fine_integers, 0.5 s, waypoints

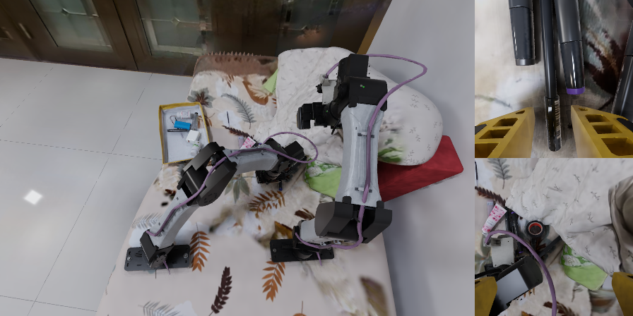R 283 -275 317, 48 0 -88, -1 -100 0, 94. L 273 -148 15, 29 3 -96, 8 -100 -1, 30. Camera -179 -8 868, 54 -3 -84, -5 -100 0
28317,-27527,31744,30433,-174,7701,9437,27336,-14830,1511,-30820,-1144,-4646,3018

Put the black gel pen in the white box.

28309,-27529,31743,30433,-170,7697,9440,27241,-14784,1342,-30892,-1016,-4669,1827
